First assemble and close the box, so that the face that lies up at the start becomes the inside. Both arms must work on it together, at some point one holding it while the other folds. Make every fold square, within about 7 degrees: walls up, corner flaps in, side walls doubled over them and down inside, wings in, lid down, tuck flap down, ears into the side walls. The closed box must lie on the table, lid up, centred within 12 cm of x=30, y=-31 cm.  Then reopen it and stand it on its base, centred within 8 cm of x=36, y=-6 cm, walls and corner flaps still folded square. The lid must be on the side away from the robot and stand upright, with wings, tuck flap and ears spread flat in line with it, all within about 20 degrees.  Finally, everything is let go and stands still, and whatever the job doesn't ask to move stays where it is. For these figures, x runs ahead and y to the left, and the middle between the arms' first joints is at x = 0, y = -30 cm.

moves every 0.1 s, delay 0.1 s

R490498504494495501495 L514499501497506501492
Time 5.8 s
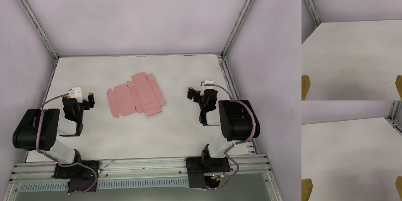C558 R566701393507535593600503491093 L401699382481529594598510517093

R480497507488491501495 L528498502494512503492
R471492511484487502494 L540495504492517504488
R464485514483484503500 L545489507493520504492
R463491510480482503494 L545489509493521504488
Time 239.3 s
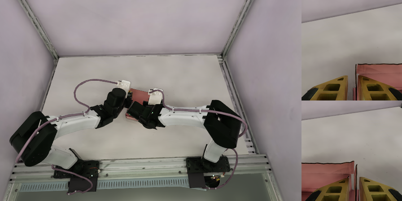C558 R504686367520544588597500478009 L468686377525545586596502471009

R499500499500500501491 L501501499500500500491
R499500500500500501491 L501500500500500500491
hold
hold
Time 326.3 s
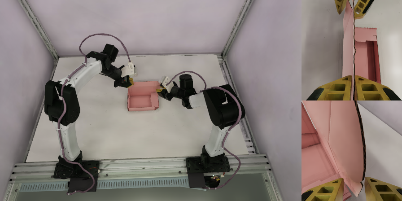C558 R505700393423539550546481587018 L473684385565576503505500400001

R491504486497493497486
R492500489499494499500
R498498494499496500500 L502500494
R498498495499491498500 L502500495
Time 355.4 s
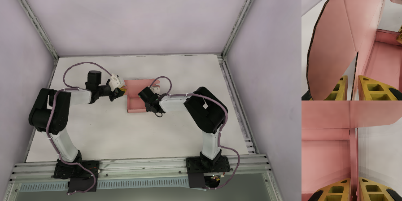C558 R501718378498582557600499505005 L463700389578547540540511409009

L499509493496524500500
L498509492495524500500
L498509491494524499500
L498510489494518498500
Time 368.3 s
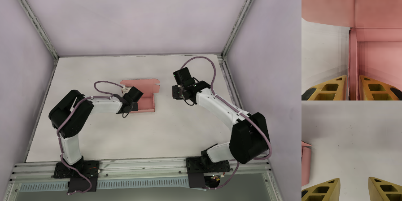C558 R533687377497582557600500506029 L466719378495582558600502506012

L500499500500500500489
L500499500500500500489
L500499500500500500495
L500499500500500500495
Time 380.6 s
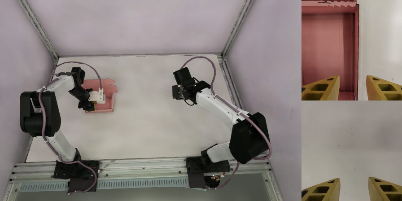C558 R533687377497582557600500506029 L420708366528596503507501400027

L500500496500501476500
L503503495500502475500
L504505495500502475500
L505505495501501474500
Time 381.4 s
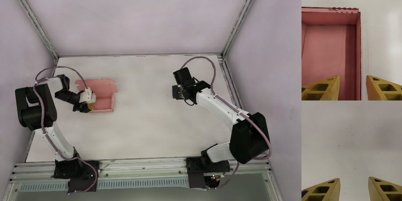C558 R533687377497582557600500506029 L419711367562578505507500400027

L502515496
L501511498
L500511498
L500511498
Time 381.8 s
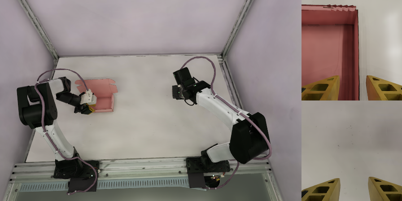C558 R533687377497582557600500506029 L419714366563577504507500400027

L500513497
L500513497
L500510497
L500507497
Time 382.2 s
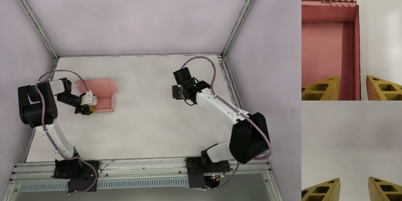C558 R533687377497582557600500506029 L419716366564577504507500400027

L500506497
L500505496
L500505496
L500505496
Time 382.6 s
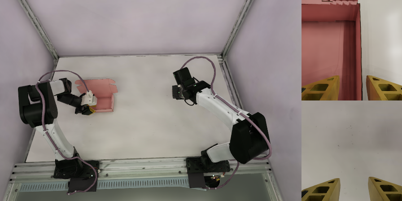C558 R533687377497582557600500506029 L419717366564577504507500400027

L500504497
L500502499
hold
hold
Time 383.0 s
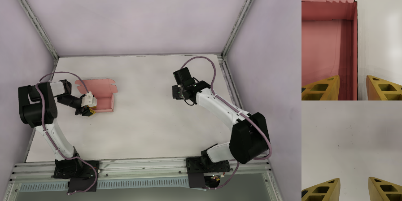C558 R533687377497582557600500506029 L420718365565576505507500400027

hold
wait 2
L500500499499500500493
L500500499498500500493
L500500499497501500487
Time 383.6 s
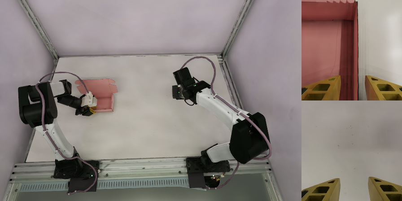C558 R533687377497582557600500506029 L420718365565576505507500400023

L499500499497501500491
L499499500497501501492
L499497500
L499497500
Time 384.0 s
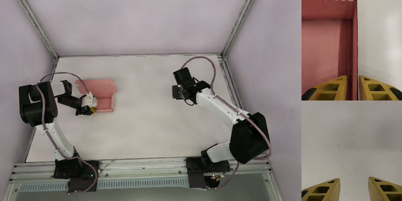C558 R533687377497582557600500506029 L420719365565576504507499400010

L499497500
hold
hold
hold
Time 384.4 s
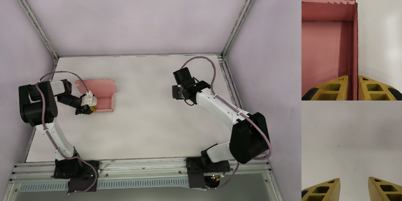C558 R533687377497582557600500506029 L420718365565576503507498400009

hold
hold
hold
hold
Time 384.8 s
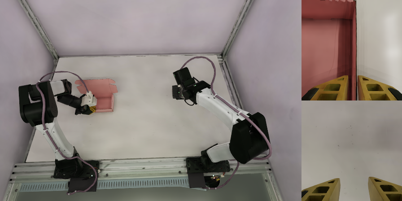C558 R533687377497582557600500506029 L419718365564576502507497400009

L500500501501500500492
L500500501501500500492
hold
hold
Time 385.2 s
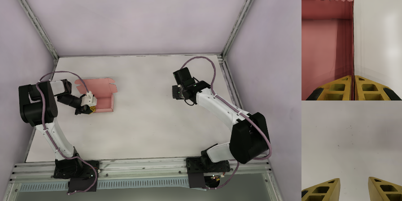C558 R533687377497582557600500506029 L419718365564577502507497400001

hold
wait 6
L500500500500500500514
L500500500500500500511
L500500500500500500507
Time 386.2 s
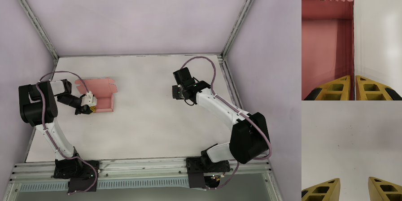C558 R533687377497582557600500506029 L419718365564577502507497400008

hold
hold
hold
L500500500500500500510
L500500500500500500510
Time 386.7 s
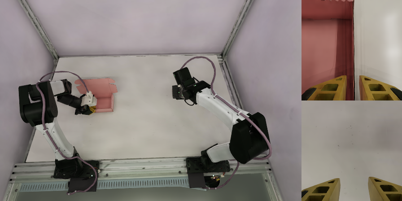C558 R533687377497582557600500506029 L419718365564577502507497400014

L500500500500500500506
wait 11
L500490500
L500479500
L500469500
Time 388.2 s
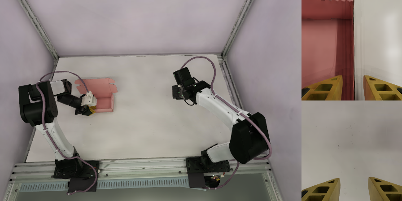C558 R533687377497582557600500506029 L419718365564577502507497400021

L500460500
L499456496501493500500
L498456489501486500500
L497459482499480499505
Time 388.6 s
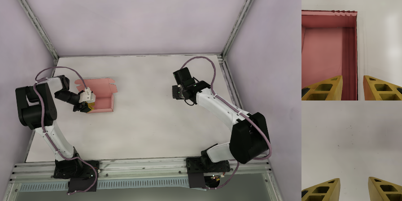C558 R533687377497582557600500506029 L419709366563577506509500400021

L495465477498476498505
L492472476497474497505
L491476477498473497500
L489477479500473497500
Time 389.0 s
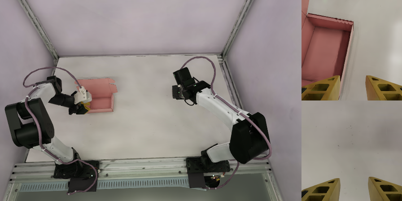C558 R533687377497582557600500506029 L417699359560578519529500404027

L488478481501474498500
L491484489501481498500
L495491496501488498500
L498497500500494498500
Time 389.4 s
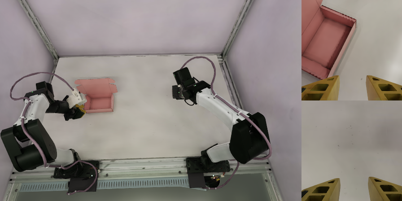C558 R533687377497582557600500506029 L414693353554577532549501413027

L499499501500496498500
L499498502501497499500
L499498502501497499500
L499498502
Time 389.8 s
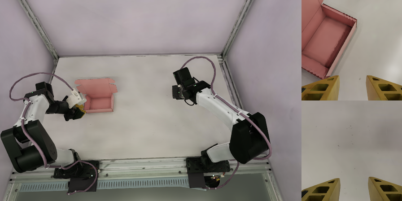C558 R533687377497582557600500506029 L414693353554577532552499415027

L499497501
L500497501
L501497501
L501498501
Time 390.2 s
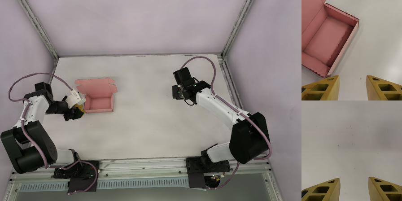C558 R533687377497582557600500506029 L414693353554577534554500416027

L501499500
hold
L499502506501493499505
L496505512502485499505
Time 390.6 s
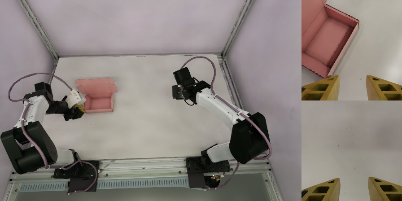C558 R533687377497582557600500506029 L414693353554577535554500416028

L494506517502479499505
L492505522502475500500
L490505527502474501500
L489507528502473502500
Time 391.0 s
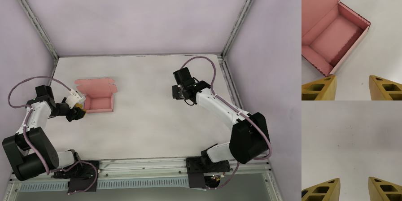C558 R533687377497582557600500506029 L413695355549575545569498428034

L487507529502472503505
L485506529503470503505
L483505530504470504500
L482504531504469504500
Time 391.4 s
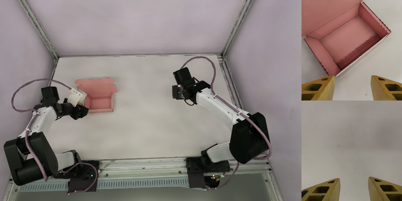C558 R533687377497582557600500506029 L413699360538575554585496447038

L482503531505469504500
L482503532505468505500
L482504531505468505506
L482505531505467504506
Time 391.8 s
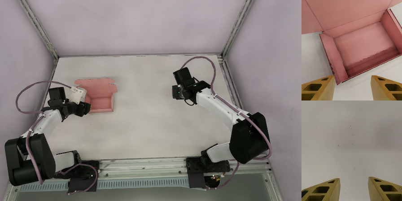C558 R533687377497582557600500506029 L411702366523575562595496470039

L481507530505467504506
L481508528506466504500
L482508528506474505500
L482507526506481505500
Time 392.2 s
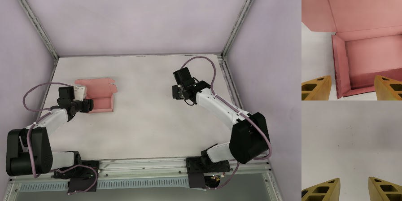C558 R533687377497582557600500506029 L410706372507576564600496495046

L483508522506488505500
L487508519507492506500
L489509516507494506500
L490510513506495506500
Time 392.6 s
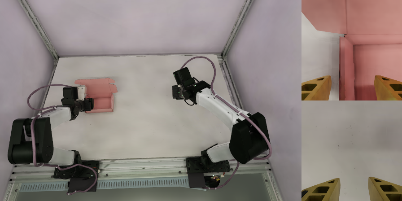C558 R533687377497582557600500506029 L408711375501576565600496504046

L491508512506495505500
L492502512506496505500
L492501512506496505500
L492502511505496506500
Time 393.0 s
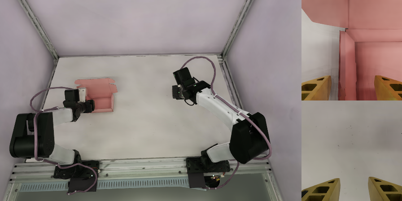C558 R533687377497582557600500506029 L408715375500575566600496505046

L492505510504496506500
L492507509504496505500
L492505509504496505500
L492502509504496505500
